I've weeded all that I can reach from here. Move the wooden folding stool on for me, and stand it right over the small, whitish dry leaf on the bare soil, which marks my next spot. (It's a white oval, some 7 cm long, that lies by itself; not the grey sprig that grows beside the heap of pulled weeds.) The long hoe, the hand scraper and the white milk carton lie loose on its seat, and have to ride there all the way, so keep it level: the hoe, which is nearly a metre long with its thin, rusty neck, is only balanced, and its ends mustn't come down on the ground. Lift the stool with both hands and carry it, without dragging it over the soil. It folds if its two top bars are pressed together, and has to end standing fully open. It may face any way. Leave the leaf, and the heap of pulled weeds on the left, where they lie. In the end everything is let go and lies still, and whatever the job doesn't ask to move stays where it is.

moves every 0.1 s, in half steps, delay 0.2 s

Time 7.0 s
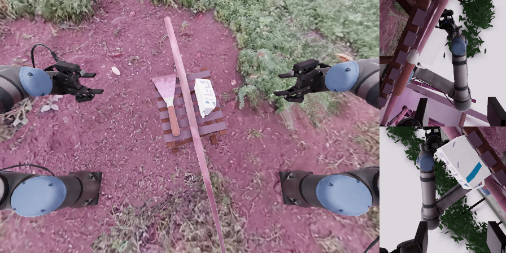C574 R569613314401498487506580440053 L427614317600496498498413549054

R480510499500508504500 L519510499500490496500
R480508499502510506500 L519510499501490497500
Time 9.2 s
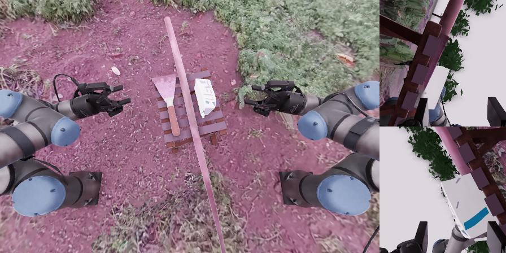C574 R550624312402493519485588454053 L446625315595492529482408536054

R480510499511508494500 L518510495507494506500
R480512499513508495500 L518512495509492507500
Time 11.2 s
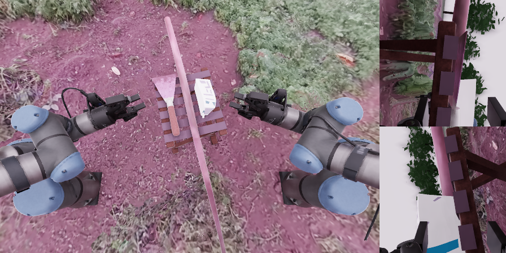C574 R538632312407500537495599487053 L458632311590499543495401510054

R496502501506502498500 L504502499505498502500
R496504500507504497500 L506504498505498502500
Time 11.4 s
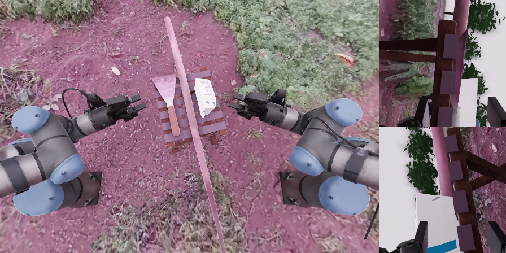C574 R537632312407500537495599488053 L458632311590500543495401509054

R496504500507504497500 L504502499505498502500
R496502500507504497500 L504502499505496502500
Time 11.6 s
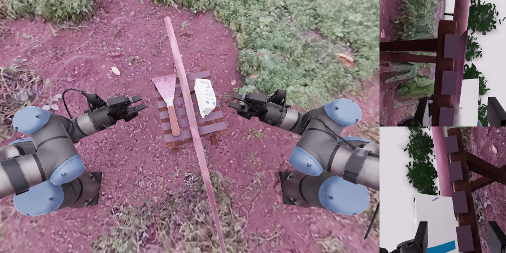C574 R537632312408500538496599491053 L458632311590500544496400507054

R494500500507502497500 L504502499506496504500
R496502500507502497500 L506502498506498504500
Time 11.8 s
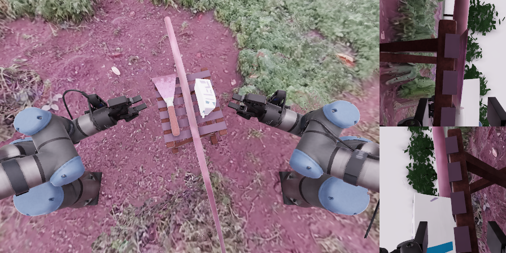C574 R536632312408500540497600493053 L459632311589500545497400506054

R496502500507504497500 L504502499506498504500
R496504500507504495500 L506500498507498502500
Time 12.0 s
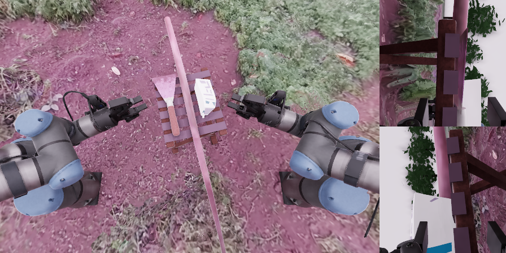C574 R536633312408500540498600495053 L459633311589501546499400504054

R494502500507504497500 L506502498505496502500
R496502501506502498500 L504500499
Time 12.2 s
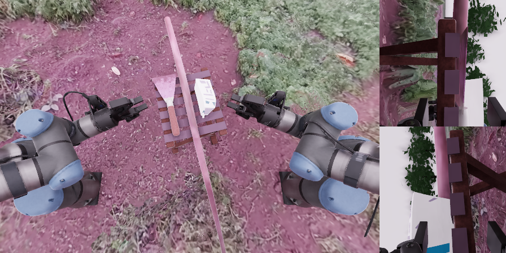C574 R536633312409500541499600497053 L459633310589500546499400502054

hold
hold
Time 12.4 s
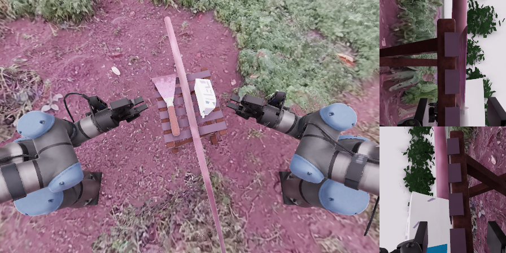C574 R535633312409500542500600500053 L460633310588500547500400501054

hold
hold
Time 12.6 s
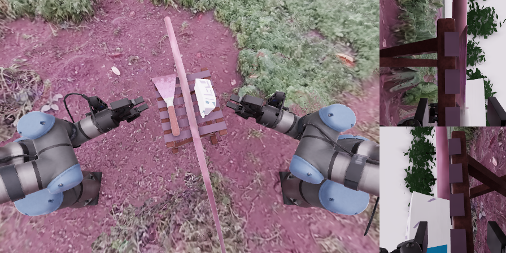C574 R535633312409500542500600500053 L460633310588500547500400501054

R494502500 L506502498502498499500
R490502502 L511502496502494499500
R482504503 L521504494502490499500
R479502506 L527502492500486500500
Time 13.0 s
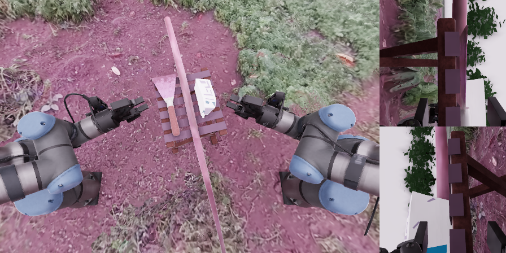C574 R534634312409500542500600500053 L461634310588500548500400500054

R474502506500498500500 L529504491500486500500
R475502507 L528504489500486500500
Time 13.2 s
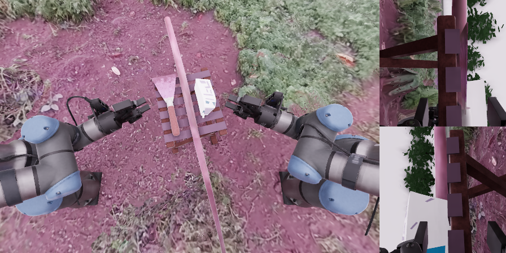C574 R533634312409500542500600500053 L463634309586500552500400500054

R482500505 L517504494500490500500
R486500503 L517502494500490500500
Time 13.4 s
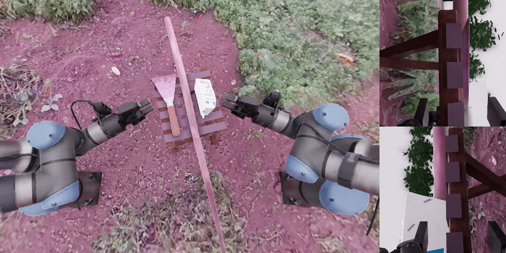C574 R531634313409500542500600500053 L465634309583500556500400500054

R486500503 L516500496500490500500
R484500502 L519502493500492500500
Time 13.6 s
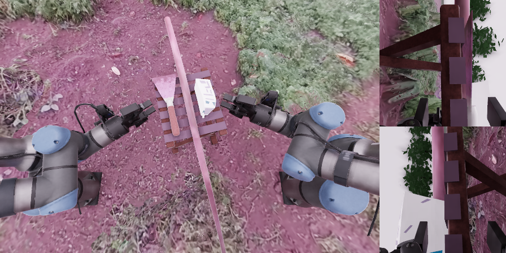C574 R530635313409500542500600500053 L466634308581500558500400500054

R484500504500498500500 L517502494500492500500
R484498504 L517500494500492500500
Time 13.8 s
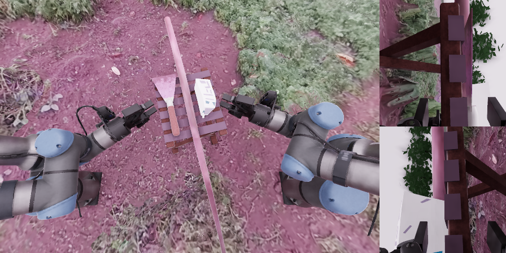C574 R528635313409500542500600500053 L468634307580500561500400500054

R484500504 L518502495500492500500
R489500504 L514500497500492500500
